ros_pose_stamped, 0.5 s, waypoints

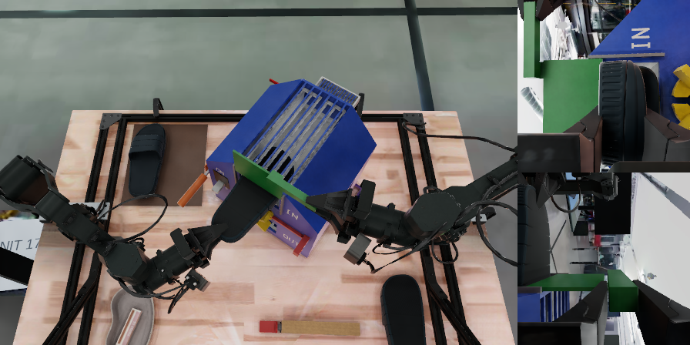R -56 -89 390, 29 96 0, 1 0 100, 16. L -69 76 271, 53 -84 9, 9 -5 -99, 18. Camera -299 -2 1020, 43 1 -90, 1 -100 -1
right_pose: {position: {x: -0.0558, y: -0.0888, z: 0.3898}, orientation: {x: 0.107, y: 0.700, z: 0.699, w: 0.103}}
right_gripper: {position: 0.0161}
left_pose: {position: {x: -0.0687, y: 0.0760, z: 0.2706}, orientation: {x: -0.171, y: 0.651, z: -0.705, w: 0.222}}
left_gripper: {position: 0.0183}

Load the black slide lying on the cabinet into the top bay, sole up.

right_pose: {position: {x: -0.0558, y: -0.0890, z: 0.3901}, orientation: {x: 0.110, y: 0.703, z: 0.695, w: 0.103}}
right_gripper: {position: 0.0045}
left_pose: {position: {x: -0.0439, y: 0.0554, z: 0.2696}, orientation: {x: -0.173, y: 0.643, z: -0.709, w: 0.232}}
left_gripper: {position: 0.0036}
